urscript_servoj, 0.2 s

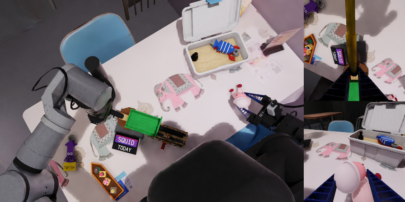R joints 44 -53 11 -80 -15 -58 -66, 161 -426 95, 93 28 -24, 29 -96 0, 61. L joints -85 37 -60 -85 83 95 -14, 390 45 214, 0 0 -100, 62 -79 0, 18. Camera 174 7 1014, 20 -13 -97, -55 -83 0
servoj([0.7722, -0.9247, 0.1839, -1.4040, -0.2534, -1.0062, -1.1554]) # right
rq_move(105) # right
servoj([-1.4749, 0.6541, -1.0453, -1.4829, 1.4560, 1.6648, -0.2501]) # left
rq_move(211) # left

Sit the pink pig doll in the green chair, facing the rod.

servoj([0.7721, -0.9269, 0.1856, -1.3993, -0.2517, -0.9999, -1.1565]) # right
rq_move(140) # right
rq_move(242) # left
